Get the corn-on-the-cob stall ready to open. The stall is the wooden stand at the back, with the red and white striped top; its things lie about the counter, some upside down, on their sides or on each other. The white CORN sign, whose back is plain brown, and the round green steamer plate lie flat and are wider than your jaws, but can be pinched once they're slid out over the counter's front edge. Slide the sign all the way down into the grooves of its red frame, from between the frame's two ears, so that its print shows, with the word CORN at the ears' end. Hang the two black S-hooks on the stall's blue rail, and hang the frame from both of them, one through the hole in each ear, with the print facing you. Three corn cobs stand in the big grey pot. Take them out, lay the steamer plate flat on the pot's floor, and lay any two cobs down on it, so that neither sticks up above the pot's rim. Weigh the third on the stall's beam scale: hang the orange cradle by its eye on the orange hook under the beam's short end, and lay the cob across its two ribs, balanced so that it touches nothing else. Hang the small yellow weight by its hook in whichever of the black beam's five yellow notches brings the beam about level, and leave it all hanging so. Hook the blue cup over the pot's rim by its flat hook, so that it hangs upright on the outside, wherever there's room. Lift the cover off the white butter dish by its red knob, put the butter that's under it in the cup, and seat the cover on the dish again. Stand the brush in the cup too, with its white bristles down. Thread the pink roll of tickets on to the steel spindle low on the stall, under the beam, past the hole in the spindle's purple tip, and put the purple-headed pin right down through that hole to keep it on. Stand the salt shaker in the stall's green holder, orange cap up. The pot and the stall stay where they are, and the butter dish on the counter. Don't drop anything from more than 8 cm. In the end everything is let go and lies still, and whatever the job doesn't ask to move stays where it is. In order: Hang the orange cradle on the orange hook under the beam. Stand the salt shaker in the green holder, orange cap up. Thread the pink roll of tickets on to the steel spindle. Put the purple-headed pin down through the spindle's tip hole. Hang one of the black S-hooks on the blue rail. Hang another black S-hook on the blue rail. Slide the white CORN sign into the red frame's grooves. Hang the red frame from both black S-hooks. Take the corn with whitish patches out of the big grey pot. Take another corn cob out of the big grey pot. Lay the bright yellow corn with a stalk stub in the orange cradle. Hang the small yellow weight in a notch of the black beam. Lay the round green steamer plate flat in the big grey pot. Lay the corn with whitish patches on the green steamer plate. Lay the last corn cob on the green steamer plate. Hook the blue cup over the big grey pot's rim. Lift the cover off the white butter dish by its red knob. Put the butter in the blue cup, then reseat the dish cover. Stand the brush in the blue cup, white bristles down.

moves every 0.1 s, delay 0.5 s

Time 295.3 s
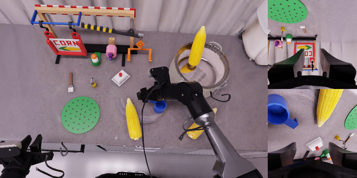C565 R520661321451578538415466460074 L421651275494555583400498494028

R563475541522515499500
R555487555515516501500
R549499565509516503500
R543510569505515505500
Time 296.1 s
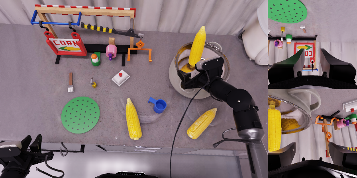C565 R556643339461550578409491460074 L421651275494555583400498494028

R524502529503509505500
R517495517503507505500
R512490509504505503500
R509487505504504503500
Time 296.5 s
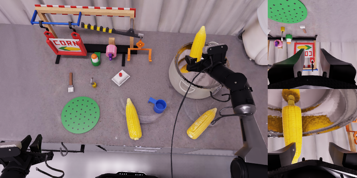C565 R568651359471548583405491471074 L421651275494555583400498494028

R507486504504504502500
R507486503504504503500
R507486503504504503500
R506488503503503502500
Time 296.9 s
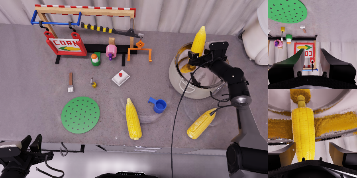C565 R573656367474548584403489477074 L421651275494555583400498494028

R504490501502502501500
R502493500
R501496499
R500497499
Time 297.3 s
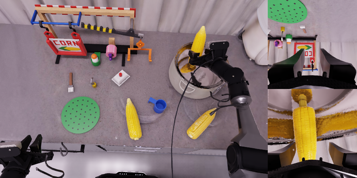C565 R574656367476547585403488478074 L421651275494555583400498494028

hold
hold
hold
hold
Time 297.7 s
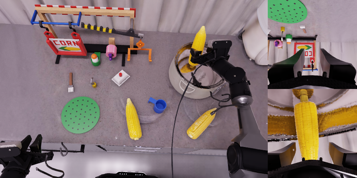C565 R575654368477544587403487481074 L421651275494555583400498494028

hold
R498508505
R497513508
R497517510
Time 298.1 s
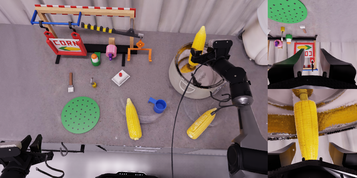C565 R575653368477544587403487481074 L421651275494555583400498494028

R495519510
R494516508
R493512507
R493510506
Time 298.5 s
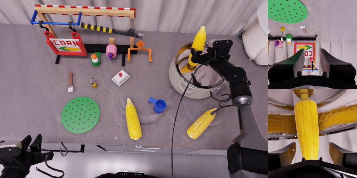C565 R576654368478544587403488481074 L421651275494555583400498494028

R493510506
R493510505
R493510505
R493509504
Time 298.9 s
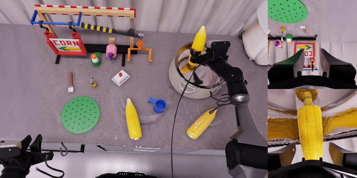C565 R577658371478544587402488482074 L421651275494555583400498494028

R493507503
R493505502
R494503501
R494503501
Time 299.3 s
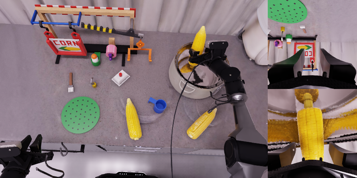C565 R576660372479544587402488482074 L421651275494555583400498494028

R494503500
R493503500
R494503500500498501460
R496503500500499501460
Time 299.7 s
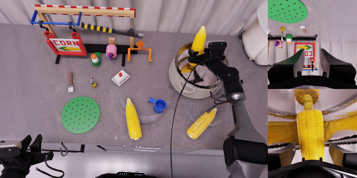C565 R576661373479544587402488482074 L421651275494555583400498494028

R498502500499499500460
R499502499499500500460
R499502499499500501460
R499502499499499500460
R499502499
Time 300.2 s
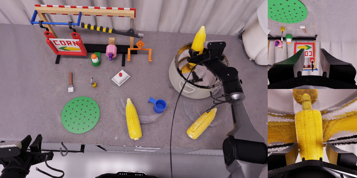C565 R575661373478543587403488481055 L421651275494555583400498494028

R499502499
hold
hold
R500497500500500500490
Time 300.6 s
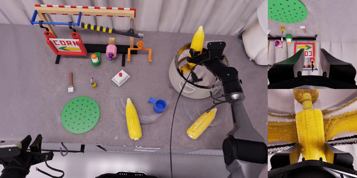C565 R575661373478543587403488481051 L421651275494555583400498494028

R501492501501501500490
R502488502
R503484502503502499490
R505473503505503499490
R506462504507503499490
R505455504508503499490
R504450504509502498490
R496443502509498492490
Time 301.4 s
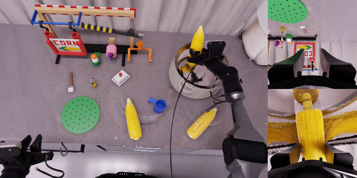C565 R575662373477545586403487481051 L421651275494555583400498494028

R490435501510495486490
R487432497509494478490
R486433494507494472490
R483446491507497465490
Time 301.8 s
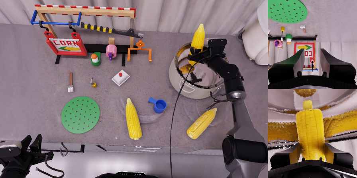C565 R575658374478545586403487481050 L421651275494555583400498494028

R479458490507499460490
R464472492510497457490
R451478494513493456490
R445478494516490458490
